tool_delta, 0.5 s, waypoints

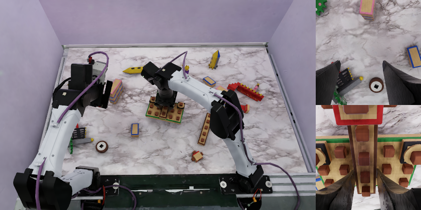R 37 864 483, 10 97 22, 97 -4 -26, 31. L -230 743 458, 6 75 66, 97 11 -22, 65. Camera 944, 0 87 50, 100 0 0

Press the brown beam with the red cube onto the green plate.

R499531497511502469469 L500500500500500500501
